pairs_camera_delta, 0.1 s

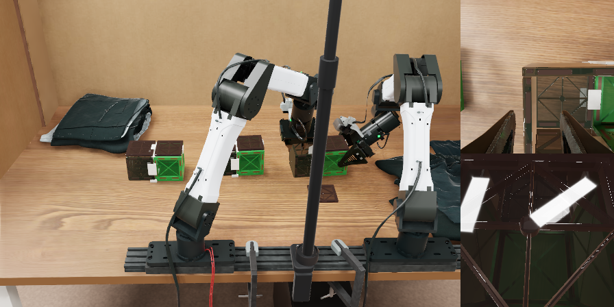R 314 8 1491, -75 58 30, -10 -56 83, 78. L 187 -16 1463, -1 60 80, 100 -5 6, 35. Camera 862, 0 -84 -54

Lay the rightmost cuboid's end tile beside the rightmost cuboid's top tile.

R: position x=+0 y=+0 z=+0 rotation rx=+0.1 ry=+0.0 rz=-0.1 grip=-9 | L: position x=-2 y=+0 z=+0 rotation rx=+0.0 ry=-0.4 rz=-0.2 grip=-35
